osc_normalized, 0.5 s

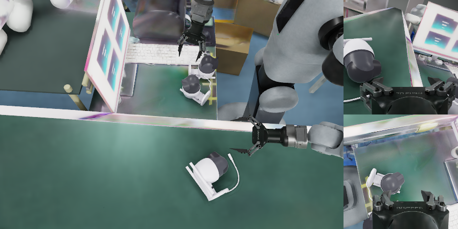R 376 -40 226, 17 20 -96, 96 -26 11, 71. L 207 277 183, 92 -12 -36, 0 -95 32, 102. Camera 399 600 947, 3 -46 -89, -100 -7 0

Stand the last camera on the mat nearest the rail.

[-0.019, -0.011, 0.003, 0.024, 0.006, -0.073, -0.37, -0.035, 0.141, 0.025, -0.017, -0.008, 0.167, -1.00]
